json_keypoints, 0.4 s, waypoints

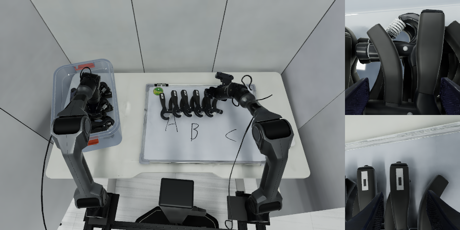R 499 -167 88, 47 28 -84, 0 -95 -32, 46. L 417 406 94, 3 28 -96, 98 16 8, 76. Camera -89 6 961, 47 2 -88, 3 -100 -1
{"right": {"points": [443.1, -201.3, 188.4, 499.0, -135.8, 98.5, 498.9, -198.4, 77.2]}, "left": {"points": [413.0, 372.7, 209.4, 463.9, 413.6, 97.9, 369.9, 398.6, 90.4]}}

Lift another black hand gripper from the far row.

{"right": {"points": [470.3, -186.5, 152.7, 524.1, -122.2, 61.4, 524.6, -180.7, 41.5]}, "left": {"points": [406.9, 359.6, 268.5, 468.6, 399.0, 161.9, 374.5, 388.5, 146.7]}}
